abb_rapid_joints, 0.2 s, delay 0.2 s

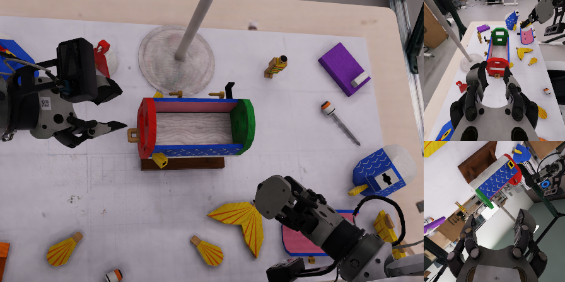R joints -29 -37 -44 -112 -164 -6 57, 272 -100 165, 73 57 -38, -22 72 66, 90. L joints 16 -46 35 -69 50 -24 49, 376 134 186, 11 -93 -34, -99 -10 -4, 33. Camera 147 199 852, 26 -28 -92, -8 -96 27
T_ROB_R: MoveAbsJ [-29.1,-37.4,-43.7,-112.0,-164.1,-5.8,56.6], vmax, fine, tool0;
T_ROB_R: g_MoveTo 89.6;
T_ROB_L: MoveAbsJ [16.3,-46.3,34.6,-68.7,49.9,-24.5,49.3], vmax, fine, tool0;
T_ROB_L: g_MoveTo 33.2;

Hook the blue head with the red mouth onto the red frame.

T_ROB_R: g_MoveTo 90.1;
T_ROB_L: MoveAbsJ [26.6,-48.2,31.5,-61.3,38.9,-26.4,56.8], vmax, fine, tool0;
T_ROB_L: g_MoveTo 33.8;
